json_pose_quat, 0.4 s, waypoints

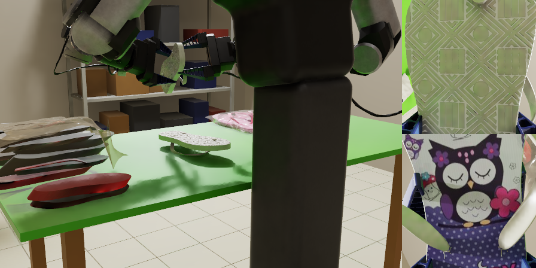R 352 6 269, 55 83 -14, -48 17 -86, 70. L 404 -12 239, 0 -94 -34, 33 -32 89, 72. Camera -648 695 347, 77 -59 -23, -61 -79 0
{"right": {"position": [0.352, 0.006, 0.269], "rotation": [0.655, -0.644, 0.395, -0.022], "gripper": 0.070}, "left": {"position": [0.404, -0.012, 0.239], "rotation": [0.566, 0.807, 0.139, -0.097], "gripper": 0.072}}

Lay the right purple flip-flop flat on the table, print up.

{"right": {"position": [0.351, 0.007, 0.270], "gripper": 0.055}, "left": {"position": [0.404, -0.012, 0.240], "gripper": 0.103}}
